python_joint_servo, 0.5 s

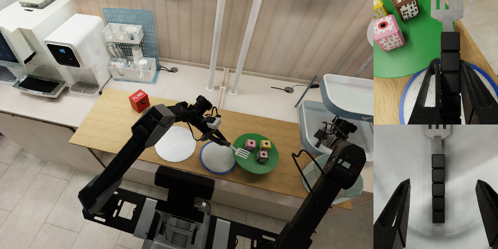R joints -22 152 -106 1 -5 1, 570 -575 76, 63 -33 -70, -46 -89 0, 57. L joints -33 149 -114 23 -65 59, 351 -80 182, -28 -87 -41, -93 35 -11, 16. Camera -95 -41 904, 56 15 -82, 26 -97 0
right.servo_j([-0.379, 2.658, -1.852, 0.016, -0.090, 0.024])
right.gripper.move(0.057)
left.servo_j([-0.585, 2.596, -1.993, 0.403, -1.131, 1.024])
left.gripper.move(0.016)

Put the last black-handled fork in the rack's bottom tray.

right.servo_j([-0.277, 2.373, -1.705, 0.182, -0.010, -0.134])
right.gripper.move(0.058)
left.gripper.move(0.000)
